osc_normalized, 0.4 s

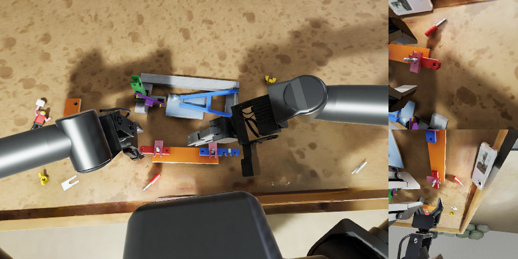R 315 -24 221, 0 79 -61, -8 61 79, 24. L 354 153 111, 0 -23 -97, 100 3 -1, 77. Camera 146 -2 848, 30 -4 -95, -11 -99 0

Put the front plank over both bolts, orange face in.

[0.000, 0.000, 0.000, 0.000, 0.000, 0.000, 0.52, 0.159, 0.575, 0.034, 0.057, 0.004, 0.687, -0.50]
